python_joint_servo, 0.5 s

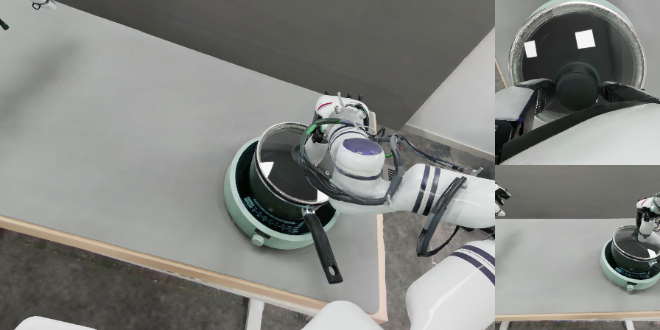R joints -47 33 -52 124 34 -73 93, 421 53 205, 0 1 -100, 100 -1 0, 47, tips 5 38 158, 6 110 163, -11 70 90, -29 70 82, -48 72 76. Camera -113 212 801, 59 -7 -80, 29 -91 30
arm.servo_j([-0.819, 0.574, -0.915, 2.168, 0.597, -1.268, 1.631])
arm.gripper.move(0.047)
arm.move_thumb(0.005, 0.038, 0.158)
arm.move_index(0.006, 0.110, 0.163)
arm.move_middle(-0.011, 0.070, 0.090)
arm.move_ring(-0.029, 0.070, 0.082)
arm.move_little(-0.048, 0.072, 0.076)

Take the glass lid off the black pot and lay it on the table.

arm.servo_j([-0.734, 0.667, -0.850, 2.173, 0.777, -1.342, 1.610])
arm.gripper.move(0.000)
arm.move_thumb(0.005, 0.037, 0.158)
arm.move_index(0.006, 0.111, 0.163)
